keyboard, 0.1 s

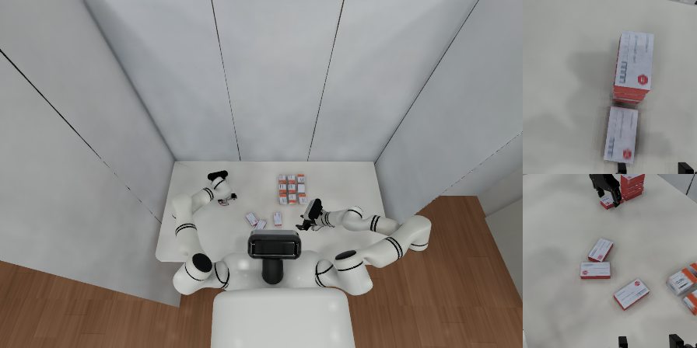R 160 1238 451, -48 84 25, 46 0 89, 49. L -209 1338 615, -4 97 25, 97 -1 22, 58. Camera 1396, -2 87 50, 100 2 0

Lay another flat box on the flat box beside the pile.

L> d8 r2 s7 q2
